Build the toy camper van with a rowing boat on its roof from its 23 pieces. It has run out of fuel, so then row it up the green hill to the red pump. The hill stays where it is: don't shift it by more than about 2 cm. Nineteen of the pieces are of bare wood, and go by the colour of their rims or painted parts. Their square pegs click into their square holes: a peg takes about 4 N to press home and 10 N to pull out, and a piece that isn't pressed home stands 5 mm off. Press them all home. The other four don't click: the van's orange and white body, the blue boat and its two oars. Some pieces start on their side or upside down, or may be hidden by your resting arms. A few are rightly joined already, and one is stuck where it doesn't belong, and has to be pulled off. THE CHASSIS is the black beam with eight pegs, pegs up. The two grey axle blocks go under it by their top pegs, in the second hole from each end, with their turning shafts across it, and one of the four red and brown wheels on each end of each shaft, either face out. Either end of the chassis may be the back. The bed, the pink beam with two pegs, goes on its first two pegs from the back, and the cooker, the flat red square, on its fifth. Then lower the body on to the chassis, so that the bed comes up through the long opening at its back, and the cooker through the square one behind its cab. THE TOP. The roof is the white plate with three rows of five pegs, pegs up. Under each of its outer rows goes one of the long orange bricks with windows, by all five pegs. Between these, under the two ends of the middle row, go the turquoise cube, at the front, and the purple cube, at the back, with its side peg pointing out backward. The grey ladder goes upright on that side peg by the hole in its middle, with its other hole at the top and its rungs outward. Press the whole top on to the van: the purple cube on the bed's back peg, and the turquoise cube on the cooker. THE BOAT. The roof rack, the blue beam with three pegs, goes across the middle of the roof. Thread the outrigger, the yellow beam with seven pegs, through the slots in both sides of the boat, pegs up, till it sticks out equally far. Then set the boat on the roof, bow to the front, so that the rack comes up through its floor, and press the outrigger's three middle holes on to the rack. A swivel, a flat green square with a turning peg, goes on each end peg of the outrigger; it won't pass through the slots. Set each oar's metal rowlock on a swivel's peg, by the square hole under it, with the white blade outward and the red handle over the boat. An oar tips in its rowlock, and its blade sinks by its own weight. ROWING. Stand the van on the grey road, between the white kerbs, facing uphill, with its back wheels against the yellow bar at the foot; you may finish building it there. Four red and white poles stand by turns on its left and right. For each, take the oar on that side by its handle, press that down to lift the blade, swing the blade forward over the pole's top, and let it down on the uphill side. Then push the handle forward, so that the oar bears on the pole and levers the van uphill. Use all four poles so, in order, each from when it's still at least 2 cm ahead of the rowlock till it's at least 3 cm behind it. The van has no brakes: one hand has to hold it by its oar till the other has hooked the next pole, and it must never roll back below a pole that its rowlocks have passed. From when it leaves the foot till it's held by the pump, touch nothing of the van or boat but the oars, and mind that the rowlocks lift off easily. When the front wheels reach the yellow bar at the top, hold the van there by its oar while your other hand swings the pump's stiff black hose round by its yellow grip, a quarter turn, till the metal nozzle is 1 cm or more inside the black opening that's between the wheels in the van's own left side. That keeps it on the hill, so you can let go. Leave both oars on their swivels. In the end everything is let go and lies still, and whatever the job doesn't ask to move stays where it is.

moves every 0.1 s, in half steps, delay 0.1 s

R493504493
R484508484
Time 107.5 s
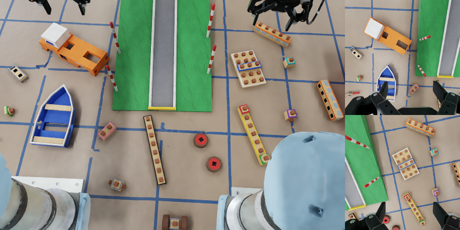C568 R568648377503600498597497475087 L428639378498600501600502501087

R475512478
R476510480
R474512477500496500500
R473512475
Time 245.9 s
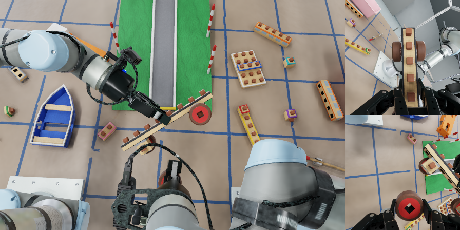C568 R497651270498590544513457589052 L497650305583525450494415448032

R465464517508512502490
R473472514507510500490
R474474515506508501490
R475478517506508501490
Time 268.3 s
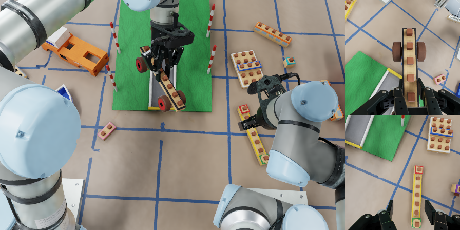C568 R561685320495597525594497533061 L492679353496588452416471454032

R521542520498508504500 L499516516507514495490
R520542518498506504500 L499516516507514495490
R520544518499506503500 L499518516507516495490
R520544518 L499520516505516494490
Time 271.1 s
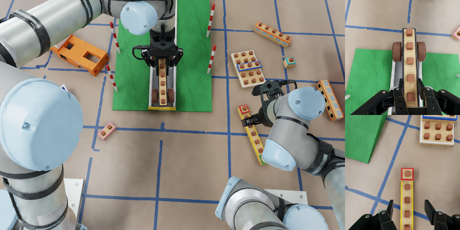C568 R570711331493597525596500528061 L491696368499596472400497496032

L500514507502506496490
L499512506
L499512506
L498512504499502498490
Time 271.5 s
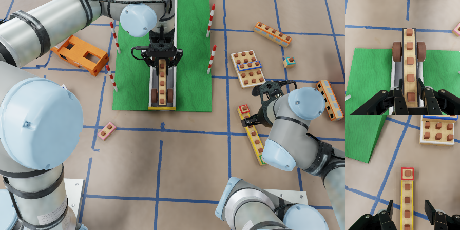C568 R570711331493597524596500528061 L491697369499596473400499499032

L499512503
L499512503
L499512503500502500490
L499510503
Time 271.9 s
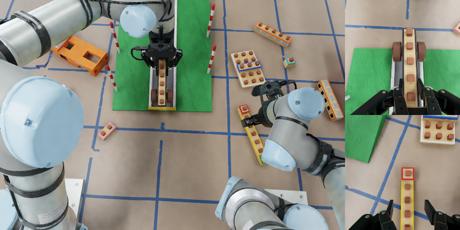C568 R570711330493597524596500528061 L491698369500596473400500499032

L501510504
L499510503
L499512503500502500490
L499512503
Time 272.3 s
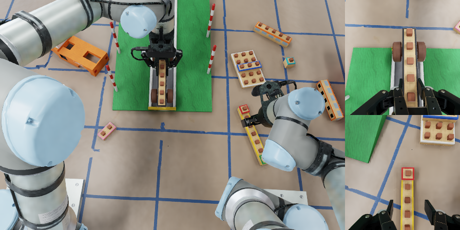C568 R570711330493597524596500528061 L491699369500596473400500500032

L499512503
L499510503
L499508503
L498506501
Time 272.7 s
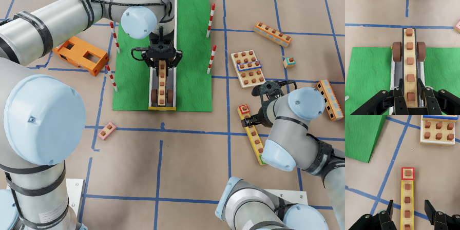C568 R570711330493597524596500528061 L491700370500596473400500500032

L498504501
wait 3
L500508500501502497490
L500514500
L501518502
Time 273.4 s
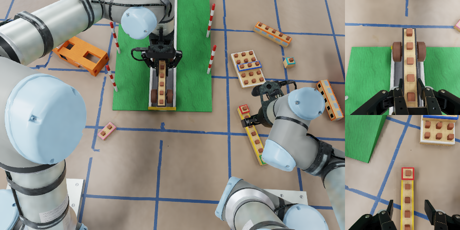C568 R570711330493597524596500528061 L490701370500596473400500501032

L501520502
L501520502
L501518502
L501516502
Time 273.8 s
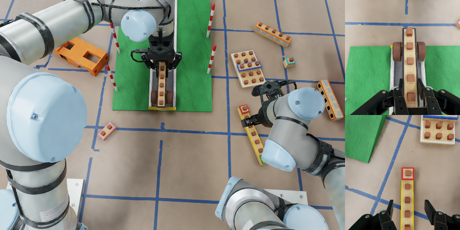C568 R570711330493597524596500528061 L490703370500596473400501501032

L501514502
L501512502
L501512502
L501510502
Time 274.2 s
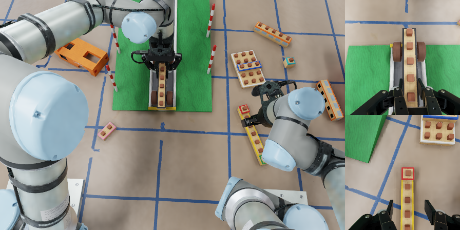C568 R570711330493597524596500528061 L491705370500596473400501501032

L501510502
L501510502
L500508500
L500506500
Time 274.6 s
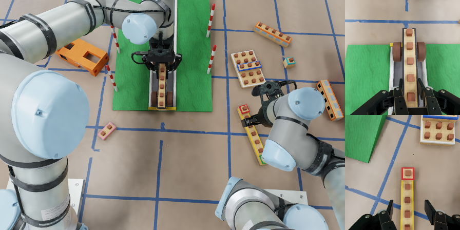C568 R570711330493597524596500528061 L491706371500596473400501501032

L500506500
L500506500
L501508502
L501508502
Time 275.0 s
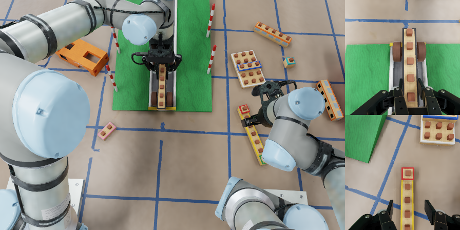C568 R570711330493597524596500528061 L490707371500596473400501501032

L501508502
L501508502
L500508500
L500506500
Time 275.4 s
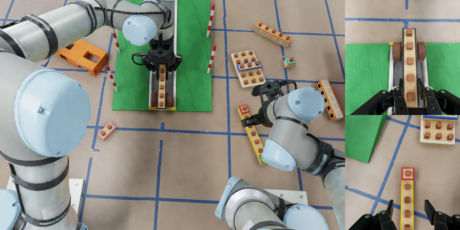C568 R570711330493597524596500528061 L491708371500596473400501501032

hold
hold
hold
hold
L500500500500500500522
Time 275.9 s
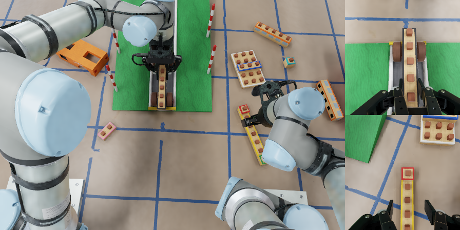C568 R570711330493597524596500528061 L490708371500596473400501501032

L500500500500500500522
L500500500500500500522
L500500500500500500522
L500500500500500500521
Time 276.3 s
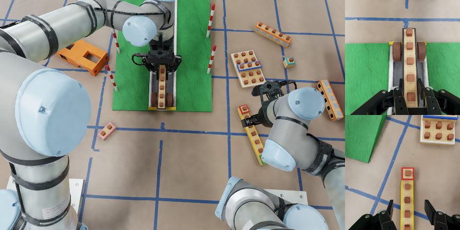C568 R570711330493597524596500528061 L490709371500596473400501501039

L500500500500500500507
hold
hold
hold
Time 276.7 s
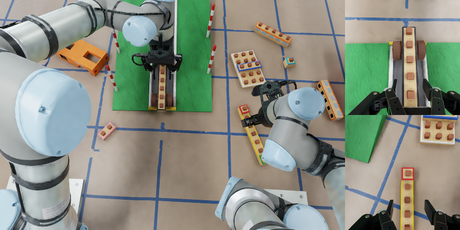C568 R570711330493597524596500528061 L490709371500596473400501501053

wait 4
L501488502
L502476506
L500474507
L500464510
L501458512
